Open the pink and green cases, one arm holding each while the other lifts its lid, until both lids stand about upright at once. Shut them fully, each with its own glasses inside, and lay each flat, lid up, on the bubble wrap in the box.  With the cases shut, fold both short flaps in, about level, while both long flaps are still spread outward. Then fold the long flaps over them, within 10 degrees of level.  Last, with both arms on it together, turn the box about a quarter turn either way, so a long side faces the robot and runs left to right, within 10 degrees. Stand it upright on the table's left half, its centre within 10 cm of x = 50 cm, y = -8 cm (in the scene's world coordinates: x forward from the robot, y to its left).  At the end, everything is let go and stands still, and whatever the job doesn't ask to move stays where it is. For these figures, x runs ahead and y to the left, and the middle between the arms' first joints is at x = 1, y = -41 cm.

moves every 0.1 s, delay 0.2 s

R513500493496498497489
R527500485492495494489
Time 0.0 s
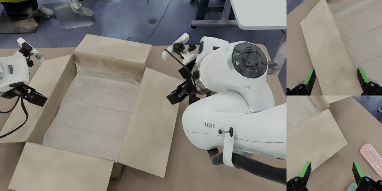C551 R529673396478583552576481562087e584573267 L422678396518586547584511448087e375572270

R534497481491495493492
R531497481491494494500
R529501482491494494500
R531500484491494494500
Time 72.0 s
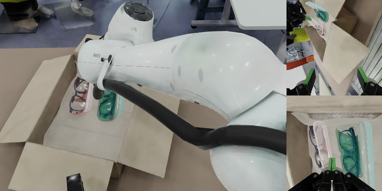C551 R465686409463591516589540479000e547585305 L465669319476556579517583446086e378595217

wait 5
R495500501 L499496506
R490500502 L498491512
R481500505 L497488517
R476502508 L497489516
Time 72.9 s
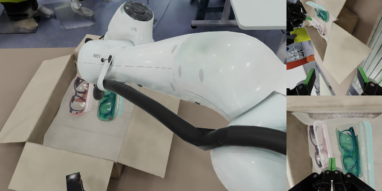C551 R465686409463591516589540479000e547585305 L465668321476556579517583447086e378596217

R479502508 L497489515
R484502506 L498489516
R487505504 L499493510
R485506505 L500498503
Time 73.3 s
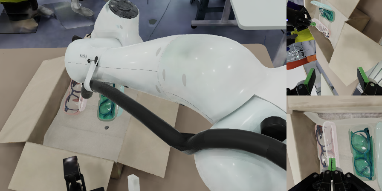C551 R456685411463591517589540479000e542589306 L463663328476556579517583447086e379595218

R481509506 L500501498
R479512507
R482516507
R486515506
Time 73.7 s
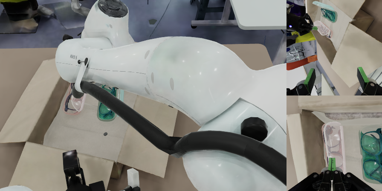C551 R450686412463591517589540479000e538592308 L463662329476556579517583446086e379595218

R490508503
R492506502
R493508502
R493509503
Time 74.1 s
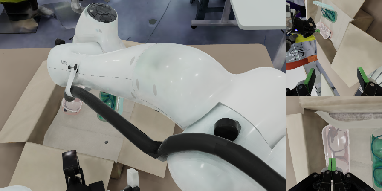C551 R445690413463592517589540479000e534596310 L463663329476556579517583446086e379595218

R495506502
R497506501
R499507501
R499510501
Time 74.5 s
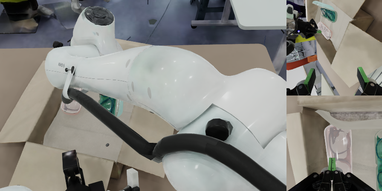C551 R443693414463592516589540479000e532598311 L463663329476556579517583446086e379595218

R499509501
R499505500
R499504500
R499504500
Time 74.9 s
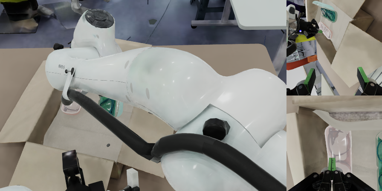C551 R443695414463591517589540479000e532599311 L463663329476556579517583447086e379595218

R499504500
R499504500
R499504500
R500504500
R500504500
R500504500
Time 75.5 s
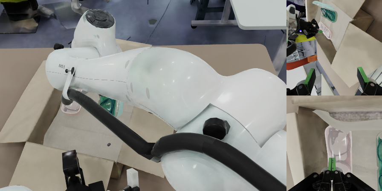C551 R443695414463591516589540479000e532598311 L463663329476556579517583446086e378594218

R500503500
R500503500
R500504500
R500504500
R503489499499501499500 L495500502496500496500
R506474498499501497500 L491499504493499491500
R508461497498500496500 L487500505491499489500
R505472497498500497500 L491500502495500494500
R513482498499500497500 L491499502494500494500
R520483497500500495500 L488498503491499490500
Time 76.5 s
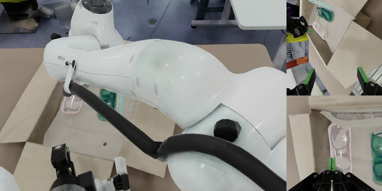C551 R445685413466593515590537478000e534595309 L460663330482565574527575440086e372593220

R520476494499500496500 L487498505491499490500
R525483490498500497500 L488499503492500491500
R532498491499501496500 L490498502492499492500
R538501489500501495500 L487497504491499490500
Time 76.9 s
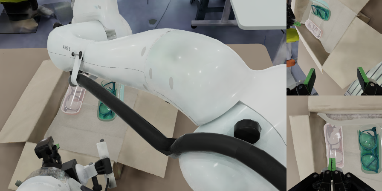C551 R452677412470594514592532478000e539591307 L455663332489575566537564433086e365592222

R521495493 L492499502495499494500
R521495492499500498500 L493499501495500494500
R528499493499500497500 L492498502493499493500
R538498489499500496500 L487497505490499490500
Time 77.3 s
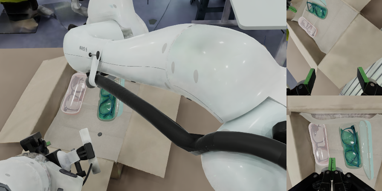C551 R463677409475596513593528477000e545586304 L451662333497581558545553428086e358592223

R524494492 L492499501494499494500
R521497492499500498500 L492498501494499494500
R527500493499500497500 L490497503492498492500
R533498491499500497500 L487497505490499491500
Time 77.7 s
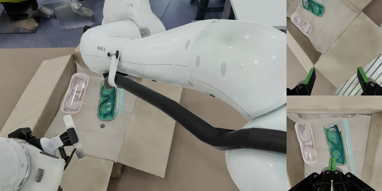C551 R475677406479597512594524477000e552582301 L448662334505587549552540424086e353593225

R529499490 L486498503489499489500
R523505491 L485497503486497488500
R513518496 L481496506485497487500
R503523500 L482496505485497487500
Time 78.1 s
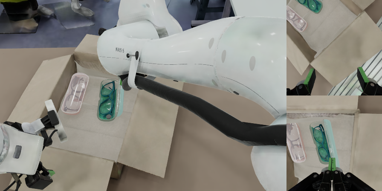C551 R488678403482598511595520477000e558579299 L441662336518592533561516422086e348593227

R491519503 L483496505485498487500
R486512505 L482496505484498488500
R478501507502500506500 L483495506484497488500
R473499509503500512500 L483494507484497489500
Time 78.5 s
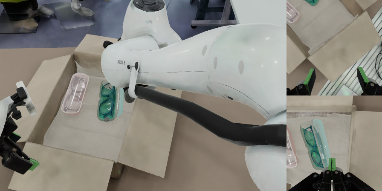C551 R487686403482598511595520477000e556580300 L435661338533593516565491424086e343593230

R471501510504500514500 L483495507484498489500
R471502509504500513500 L484495506484498489500
R475501507502500508500 L486497506483498489500
R482500506501500503500 L487499506483498489500
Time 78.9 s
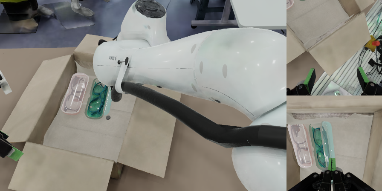C551 R476686406467593515591535478000e553582302 L427661340548588497565463434086e342591236

R486502505 L489502506483498489500
R485503505 L492504504483498490500
R482506505e490508510 L497508502483499490500
R480508506e488510511 L499511502483499490500
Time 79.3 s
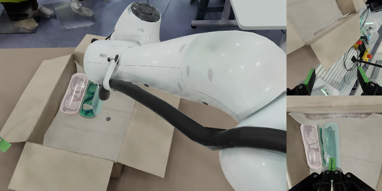C551 R468686408463591517589540479000e549584303 L421662341561576478560438449086e342585246

R481509507 L501514502483499490500
R484509507 L501513502485499491500
R489506504 L502507503491500494500
R493505503 L502500503497500497500
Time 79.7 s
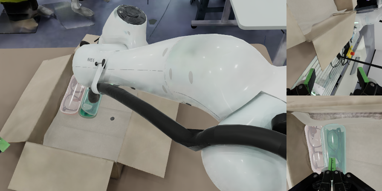C551 R460690410463591516589540479000e544588306 L421670341572557461550418472086e345579260

R494505502 L502494502
R493506503 L500495500
R495505503 L500496500
R498504502 L501496500e503499499
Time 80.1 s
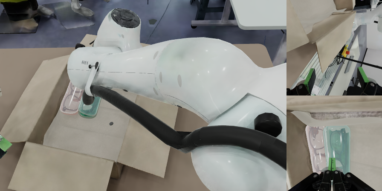C551 R458692410463591516589540478000e542590308 L421670341573555459548416474086e347577266

R500504501 L501496501e503499499
R500506501 L501497500
R500507500 L500500500
R500504500
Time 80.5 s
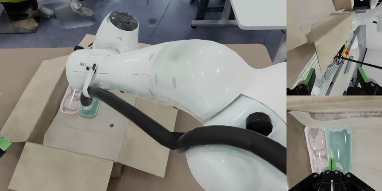C551 R457694411463591516589540478000e540591309 L421670341573555459548416474086e348577265

R500504500
R500504500
R500504500
R500504500
R500504500
R500504500
R500504500
R500504500
R500504500
R500504500
R500504500
R500504500
R500489500
R500474500
R501460500
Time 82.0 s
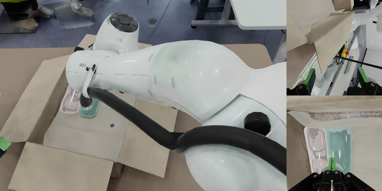C551 R457695411463591517589540478000e540591308 L421670341573554459548416474086e348577265

R502458499
R502464499
R500465500
R500462500499498503540
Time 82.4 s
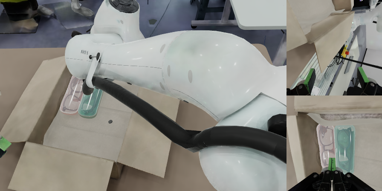C551 R457680411462591517589541479000e545587306 L421670341573554459548416474086e348577265

R502461500499497506540
R504465501499496507540
R511474507499495507540
R519480514499495509540
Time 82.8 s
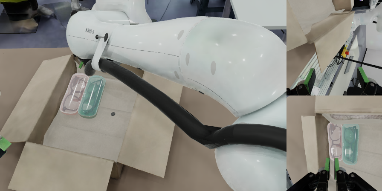C551 R457666411457589515587545481017e549584304 L421670341573554459548416474086e348577265

R518488514499497507540
R518493512500497506540
R518498514500496506539
R529500522500496507529
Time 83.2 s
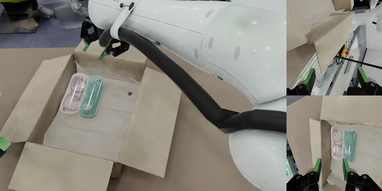C551 R464659417448585511583553485053e554583306 L421670341573554459548416474086e348577265

R531499523499496507520
R524497520500496507511
R524499520500496507500
R527499521500496508500
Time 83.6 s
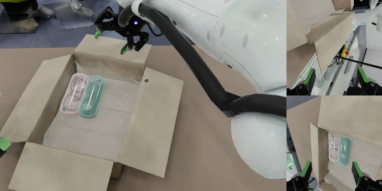C551 R475659425440580508579560489085e556584310 L421670341573554459548416474086e348577265

R527497521500496508500
R527497522501496507500
R526498522501496507500
R526497521501497508500
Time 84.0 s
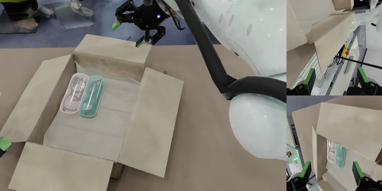C551 R487659434432573505573568493086e558587317 L421670341573554459548416474086e348577265

R527498521500497508500
R527500521501496508500
R523502520501496507500
R519503517501497507500
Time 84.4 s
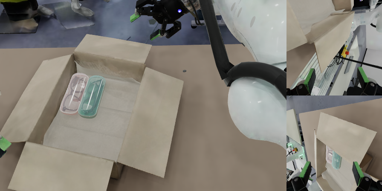C551 R498660443424565502565576496086e561591324 L421670341573554459548416474086e348577265

R509500509500498504500e510508512
R503505504500498503500e508505508
R500510501501498503500
R501513502501499503500
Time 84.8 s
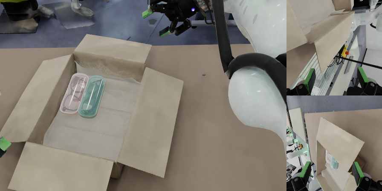C551 R505662449419559500559581498086e564597332 L421670341573554459548416474086e348577265

R501510501501499503500
R501504501501499503500
R501504500
R501505501500499502500
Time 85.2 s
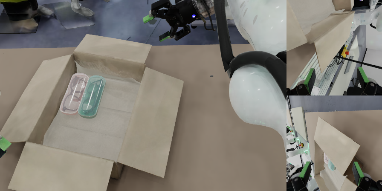C551 R505667450417556499556583500086e565599334 L421670341573554459548416474086e348577265

R500504501
R500504501501499502500
R501502501
hold
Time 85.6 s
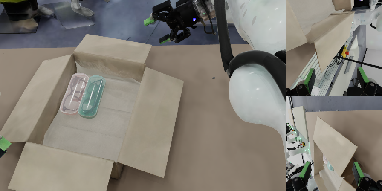C551 R506670450416555499555584500086e565600335 L421670341573554459548416474086e348577265

R499497500
R499496500
R500497500
R500498500
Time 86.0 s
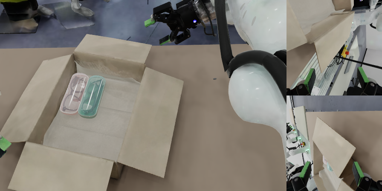C551 R506671450416554499554584501086e565600336 L421670341573554459548416474086e348577265

hold
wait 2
R500514499499500501500 L502514501499500499500
R500529499 L503529501
R501535500 L504536502499500499500
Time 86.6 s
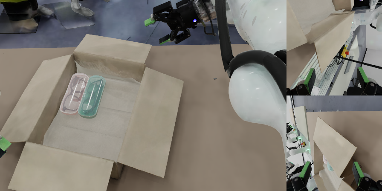C551 R506671450416553498553584501086e565601336 L421670341574554459547416474086e348577267

R494526502 L510525499
R488517502 L513516495
R480510501 L517509490
R477506502 L520504488
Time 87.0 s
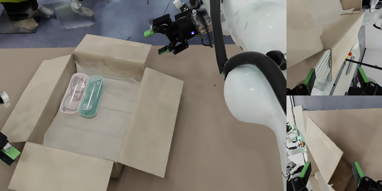C551 R505682449415553498553585500086e564604339 L424681341574553458547415475086e353575275

R476499502 L522499488
R476499502 L521499488
R487503502 L512501492
R496502502 L504500498
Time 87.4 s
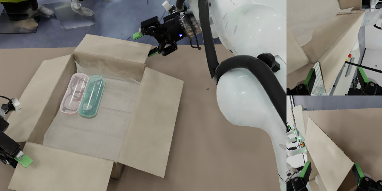C551 R495683449415553498553585501086e561605339 L432683337574553458546415475086e353575274

R503485502 L499484502
R501468500 L500470501
R500458499 L499461498500499500500
R501461499 L498463495
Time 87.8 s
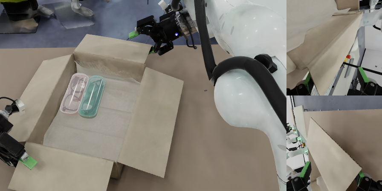C551 R493680450415552498552585500086e560605338 L434680336574553458546415475086e351576272

R498460490 L500460498500492500500
R495455480 L502455503500485501500
R490458463500500498500 L505457515501482500500
R488469455500500496500 L509465525500482501500
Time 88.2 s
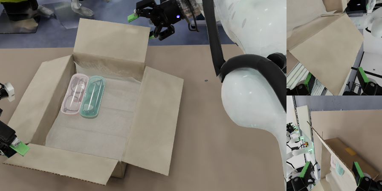C551 R492662448415552498552585501086e562599333 L434663336577553464548415479086e344580259

R487491457500500494500 L513481533500487503500
R489501463500500493500 L513490530501492504500
R491506467500501493500 L510496529501493504500
R495504478500501496500 L507497520501495503500e512492509
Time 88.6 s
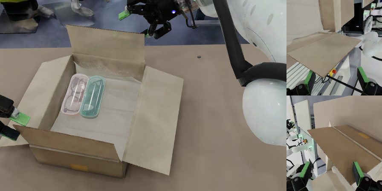C551 R487651431418557497557582501086e564586318 L437651347582555483554416489086e343583249

R490508481500500496500 L509501519501498503500e515490516
R486517481500500495500 L510506524500500504500
R480522476500500494500 L513509531501500505500
R486512482501501496500 L511504521501500503500
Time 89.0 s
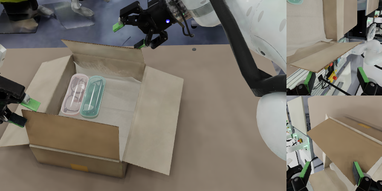C551 R484653421422562497562578501086e565582310 L440651356580559487559419492086e348579255

R492514489500500496500 L511509516501500503500
R491523490500500495500 L513516516501500504500
R484530487500500494500 L520522522501500505500
R488529491501501496500 L520523518501500504500
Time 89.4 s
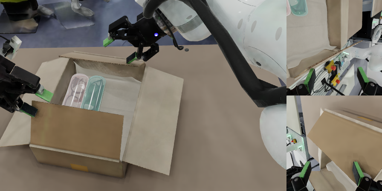C551 R478660414425567497567575501086e564580307 L444655364576564488563423491086e355575266

R497523496 L512520512501499503500
R501520499 L507517508501499503500
R498515499500500499500 L506512506
R497507500 L504510504
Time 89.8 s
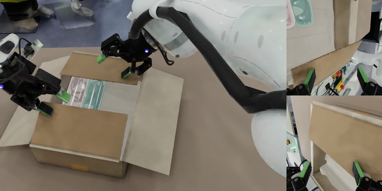C551 R475672410429570498570572501086e561581308 L451665371571569488569428490086e364573276

L501510503
L501510502
L502508502501500501500
L501507502
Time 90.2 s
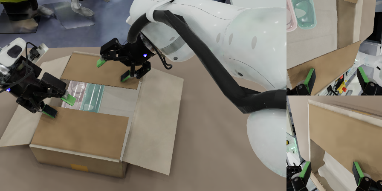C551 R474674410429570498570571500086e561582309 L452669372571570488569428490086e367572279

L500506502
L500507502
L501507502
L501504501
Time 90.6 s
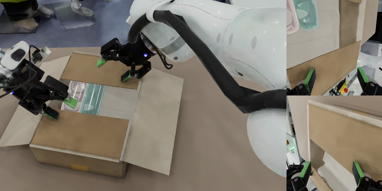C551 R474674410429571498571571501086e561582309 L452672373570570488570429490086e368572281

hold
hold
hold
hold
